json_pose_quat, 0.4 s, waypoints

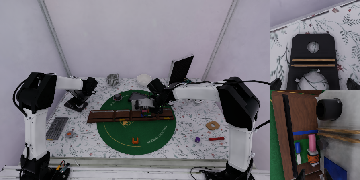R 351 -85 64, 36 27 -89, 93 2 38, 28. L 430 409 39, 28 64 -72, 92 -40 0, 94. Camera -167 -1 655, 76 2 -65, 2 -100 0
{"right": {"position": [0.351, -0.085, 0.064], "rotation": [0.041, 0.664, 0.712, 0.226], "gripper": 0.028}, "left": {"position": [0.430, 0.409, 0.039], "rotation": [0.205, -0.775, -0.508, -0.316], "gripper": 0.094}}

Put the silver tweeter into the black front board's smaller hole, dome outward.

{"right": {"gripper": 0.027}, "left": {"position": [0.432, 0.419, 0.031], "rotation": [0.208, -0.771, -0.510, -0.320]}}
